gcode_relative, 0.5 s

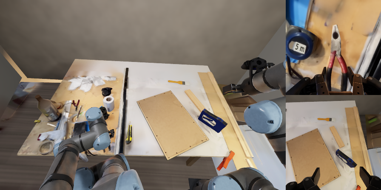R 372 -370 429, 48 -1 -88, 0 -100 1, 88. L 260 292 43, -1 0 -100, 38 -93 0, 51. Camera -86 56 899, 66 1 -75, 5 -100 3

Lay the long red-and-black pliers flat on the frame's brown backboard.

T2 G91 G1 X0.0 Y0.8 Z29.5 A0.0 B0.0 C0.0 S10.6
